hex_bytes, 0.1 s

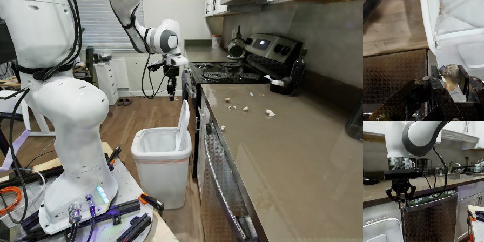R -48 336 852, -1 100 -2, 12 2 99, 30. Camera 350, 0 49 87, 100 0 0

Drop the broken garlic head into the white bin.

86D85087E7F37F882EFFF
